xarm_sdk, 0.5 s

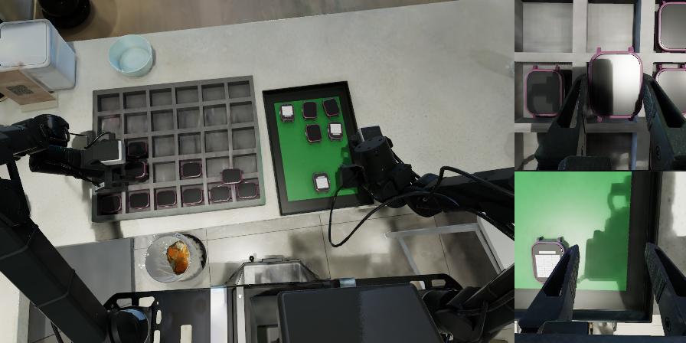R 321 -192 81, 49 3 -87, 8 -100 1, 53. L 341 343 78, 5 -62 -78, -100 -8 0, 41. Camera 134 56 799, 25 -1 -97, -6 -100 0
right.set_servo_cartesian([320.6, -192.1, 81.3, 179.5, -29.7, 5.1])
right.set_gripper_position(442)
left.set_servo_cartesian([341.1, 342.8, 77.9, -179.8, -38.4, -85.8])
left.set_gripper_position(344)

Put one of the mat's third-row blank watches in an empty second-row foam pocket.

right.set_servo_cartesian([320.8, -192.1, 81.4, 179.5, -29.6, 5.1])
right.set_gripper_position(443)
left.set_servo_cartesian([341.5, 348.9, 75.9, -179.8, -38.3, -86.4])
left.set_gripper_position(251)
